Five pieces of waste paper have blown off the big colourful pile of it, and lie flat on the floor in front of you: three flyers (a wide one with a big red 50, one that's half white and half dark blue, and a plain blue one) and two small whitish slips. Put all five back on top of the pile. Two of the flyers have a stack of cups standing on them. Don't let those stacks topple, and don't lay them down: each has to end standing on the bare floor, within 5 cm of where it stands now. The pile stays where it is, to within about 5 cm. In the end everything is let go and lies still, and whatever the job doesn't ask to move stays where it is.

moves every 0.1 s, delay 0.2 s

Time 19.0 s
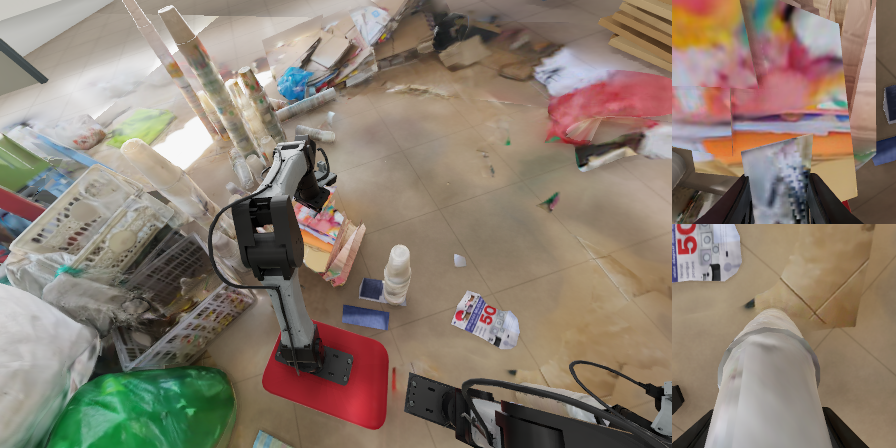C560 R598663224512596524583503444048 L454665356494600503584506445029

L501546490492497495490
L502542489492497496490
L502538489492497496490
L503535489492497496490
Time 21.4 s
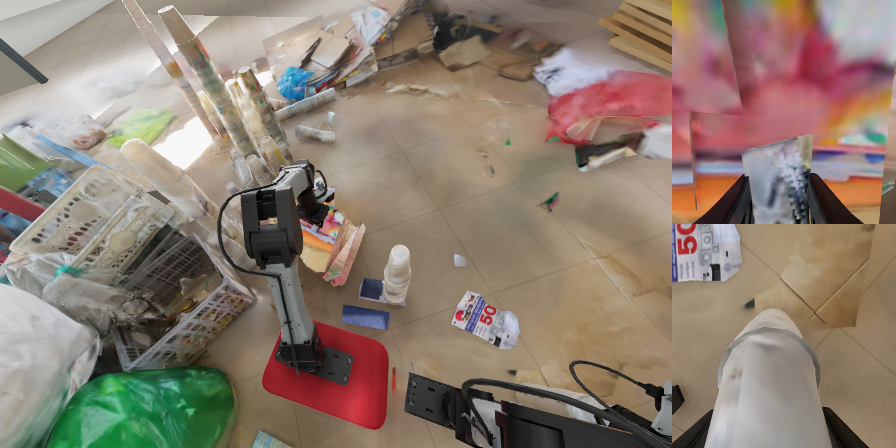C560 R598663224512596524583503444047 L451687354499600496588498452029

L500500500500500500516
hold
L500491500
L500482500
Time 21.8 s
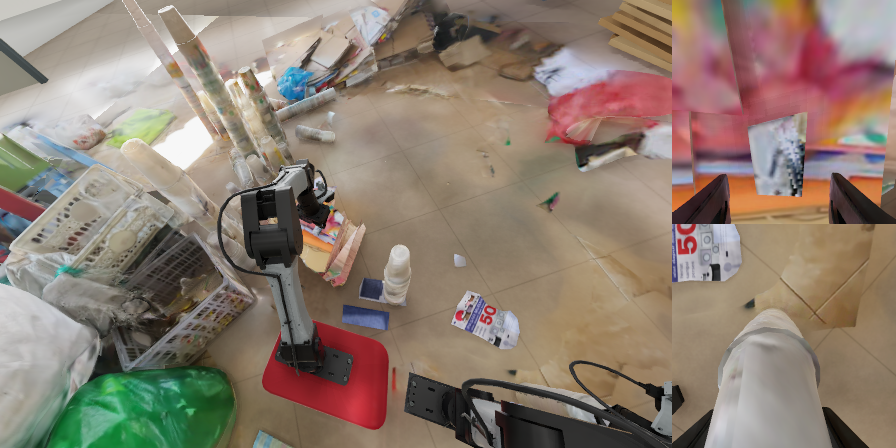C560 R598663224512596524583503444047 L451687354499600496588498452051

L503464502501502500500
L507446507503504501500
L519444511505509501500
L529448510506512501500
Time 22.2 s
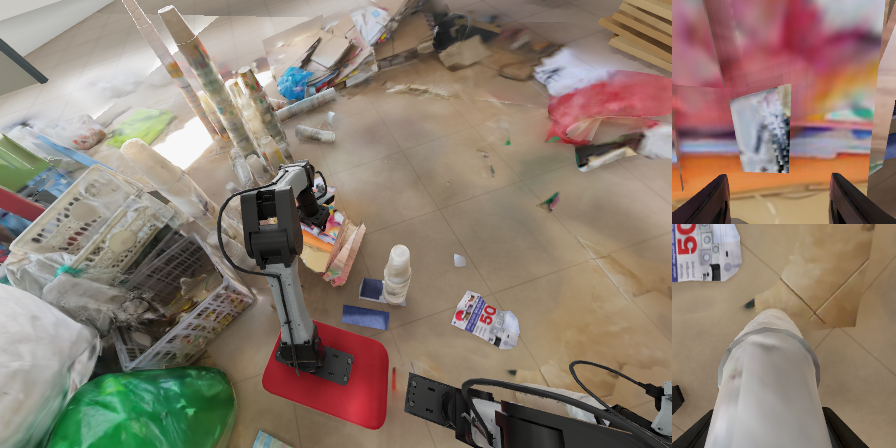C560 R598663224512596524583503444047 L451685350500599488588494452051

L536454507505515502500
L539463504505515501496
L540471503505514501500
L538476500504512501500
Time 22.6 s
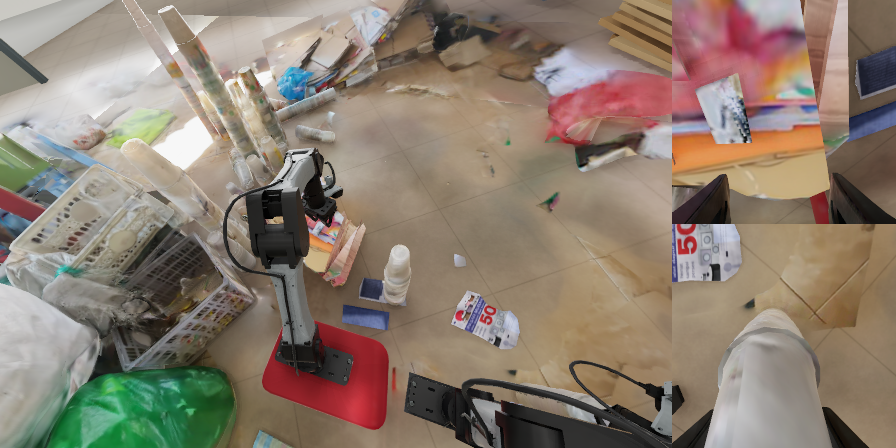C560 R598663224512596524583503444047 L460675349498599483582492444050

L540480500503512501500
L541486499503511500500
L539491498502509500500
L540497495500509500495
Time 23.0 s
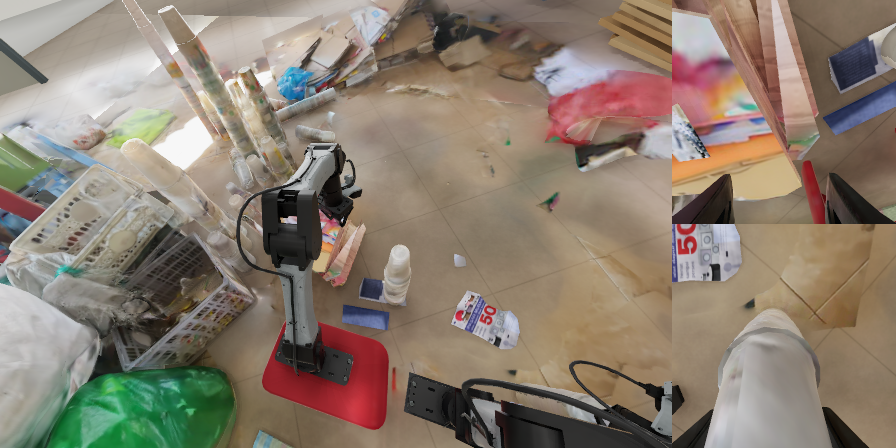C560 R598663224512596524583503444047 L471673346496598481575491435047

L541500494500508500495
L541503493499508499500
L542503491499508499500
L543504491499508498500
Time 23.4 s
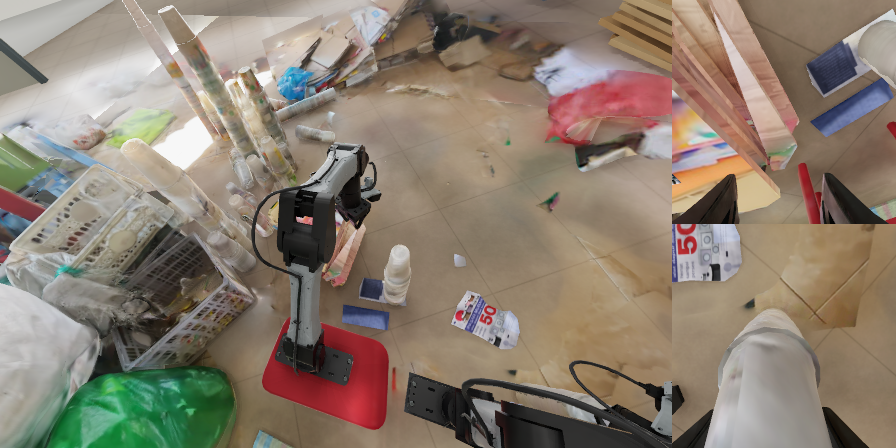C560 R598663224512596524583503444047 L484673343493598480567490426043

L541503491500507498500
L542504490500507498500
L542505489500508498500
L542505489500508498500
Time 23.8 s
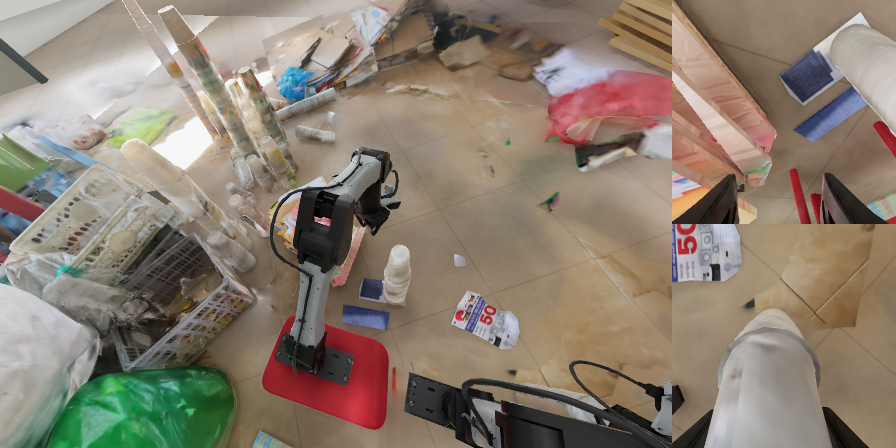C560 R598663224512596524583503444047 L497677338491597477560487421043

L542506487500508498500
L542506486500508497500
L540506486500508497500
L541507485501508497500
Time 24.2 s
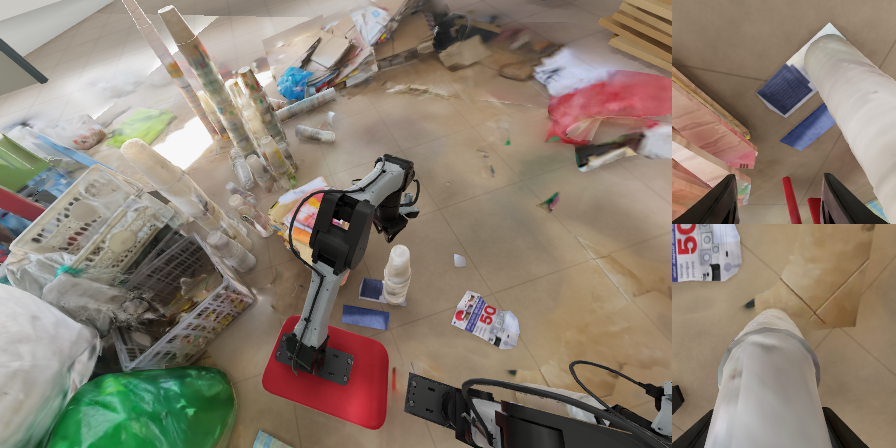C560 R598663224512596524583503444047 L508681333489596475553485416043

L541508484501509497500
L540507484501509497500
L540508482502510496500
L540508481502510495500
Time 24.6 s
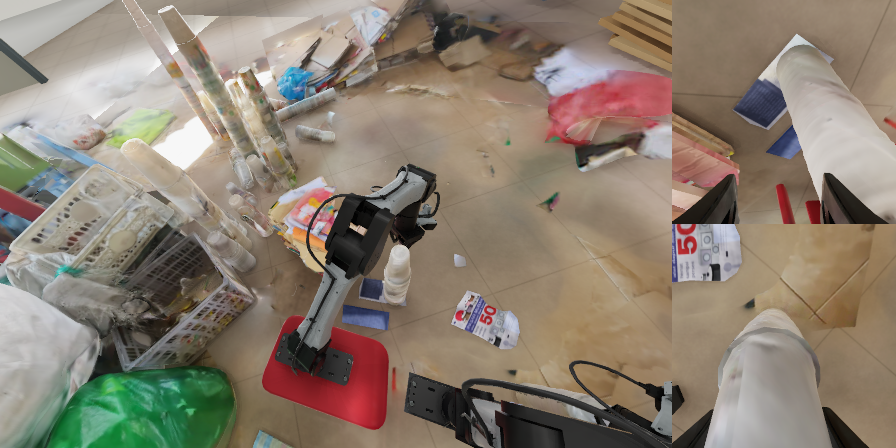C560 R598663224512596524583503444047 L519685326486595473545482412043

L538507480502510496500
L536510477501510497500
L537511476501510496500
L537509478501510496500
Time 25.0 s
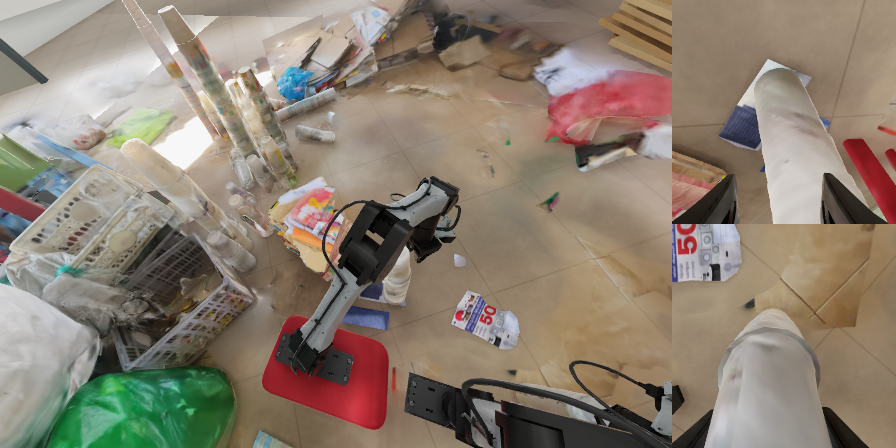C560 R598663224512596524583503444047 L528689319486596475535481408043

L537509477502510495500
L537510476502511495500
L535509475502511495500
L534510473502511496500
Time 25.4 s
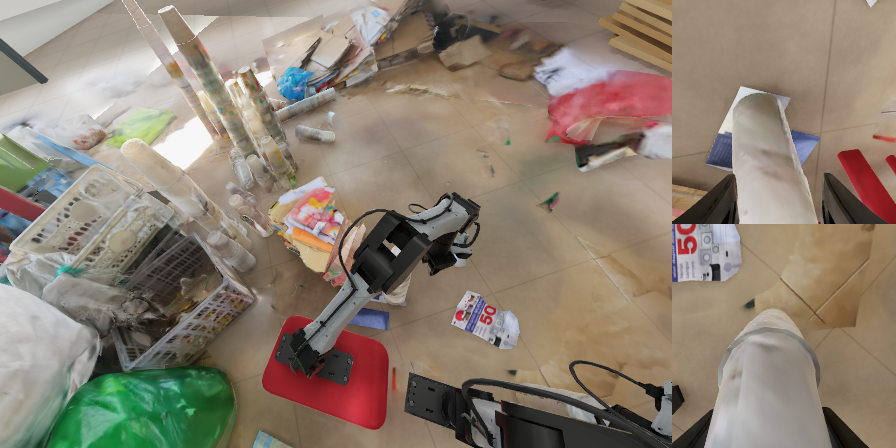C560 R598663224512596524583503444047 L539695310485596477524481405043

L535511473502512495500
L534510475502511495500
L534511474502512494500
L535511473503513494500
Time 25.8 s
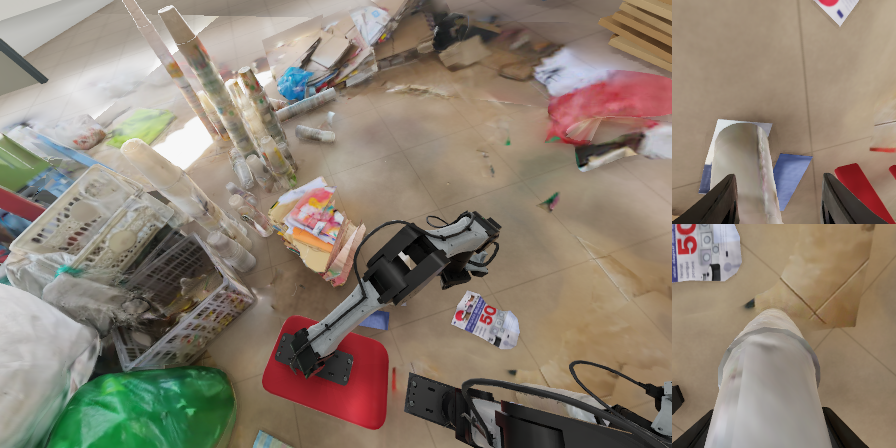C560 R598663224512596524583503444047 L546700302484596479513481403043

L534511473503513494500
L533512472503514494500
L533513472503514494500
L531513474504514494500
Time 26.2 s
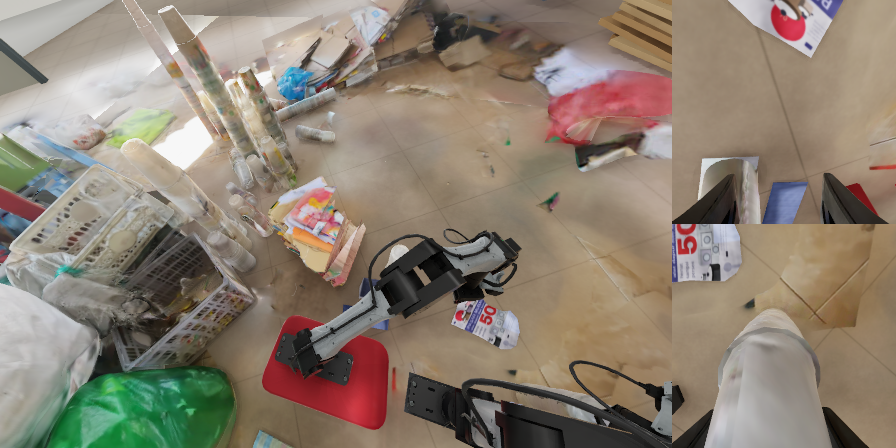C560 R598663224512596524583503444047 L555705292485597482502482402043

L531515474504515494500
L531516474505516494500
L530516476505516494500
L528519477506516494500
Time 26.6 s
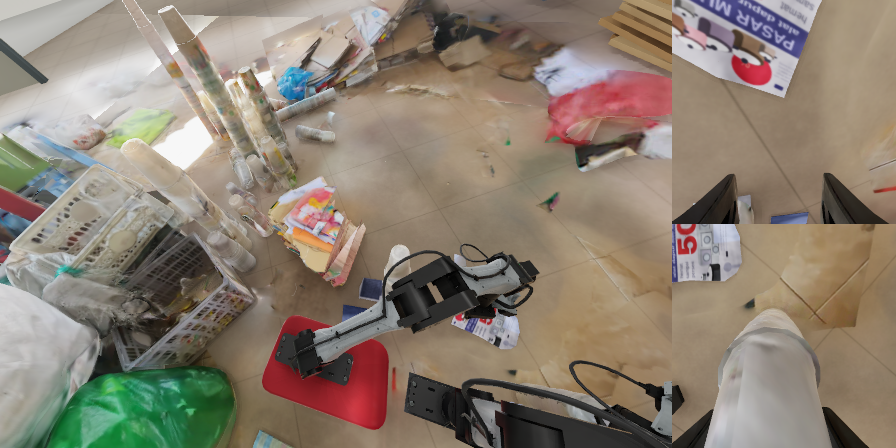C560 R598663224512596524583503444047 L564713282487598485486483402043

L527520479507517493500
L524519481507516494500
L518512487506513496500
L517510492506512495500
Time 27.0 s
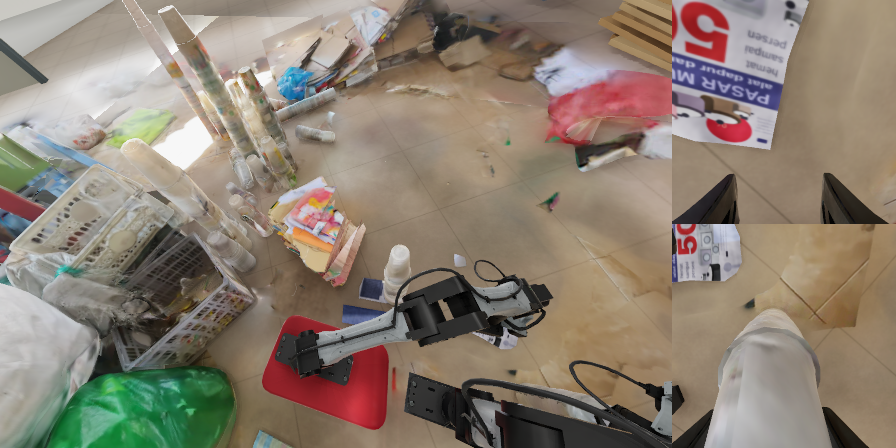C560 R598663224512596524583503444047 L570721273490599490471488405043

L517509496506511494500
L516509497505510495500
L512509495505510497500
L512508495504509497500
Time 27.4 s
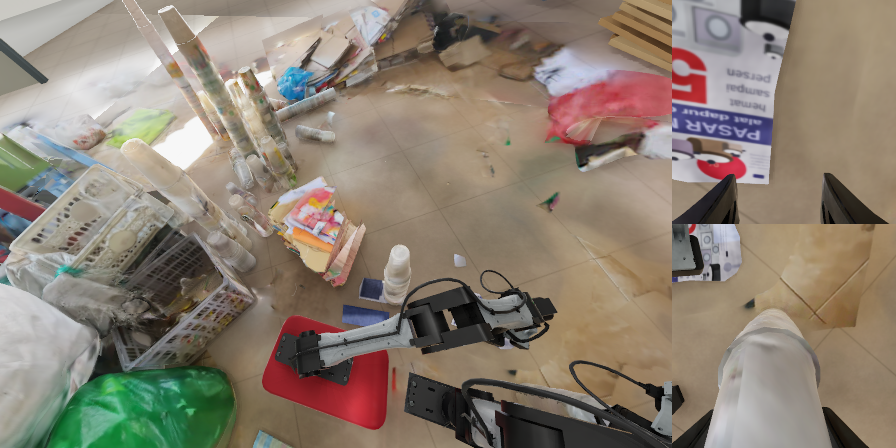C560 R598663224512596524583503444047 L573727270492599494462491408043

L513504496504508496500
L515502497504507495500
L514502498504507496500
L512503497504507497500
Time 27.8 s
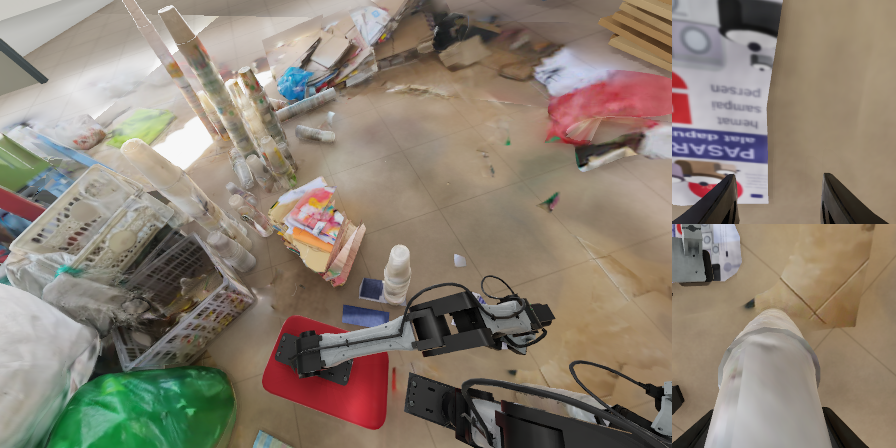C560 R598663224512596524583503444047 L573731268492600495457492410043

L511503497504507497500
L511500498504506497500
L512497499504505496500
L512495500503504496500
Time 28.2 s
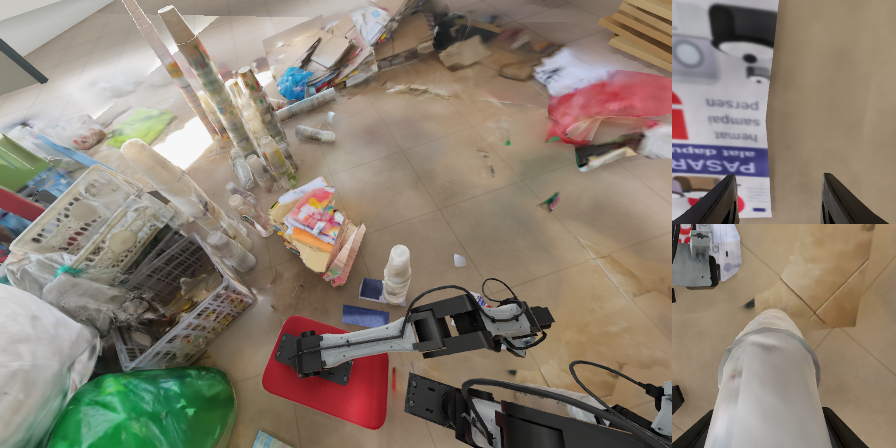C560 R598663224512596524583503444047 L574734267492600496454493412043

L511495500503503497500
L509495499503503497500
L510494499503503497500
L508495499502503498500
